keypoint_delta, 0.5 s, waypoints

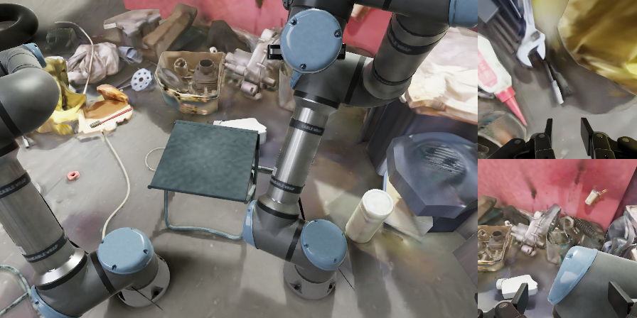R 147 410 619, 17 58 80, 98 -11 -14, 88. L -776 848 827, 0 100 0, 96 0 29, 35. Camera 971, 1 78 63, 100 -2 0

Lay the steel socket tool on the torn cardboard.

L482576515494499521506499479
